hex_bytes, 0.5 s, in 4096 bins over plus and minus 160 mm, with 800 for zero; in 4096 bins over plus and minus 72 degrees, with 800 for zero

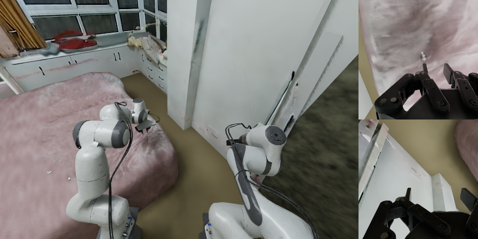R 351 674 455, 4 88 48, -100 3 3, 88. L -264 979 765, 0 100 -2, -88 -1 -47, 35. Camera 1080, 2 73 69, 100 -3 0

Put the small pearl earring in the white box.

80080080080080080000084979382C8037FD7FC9A6
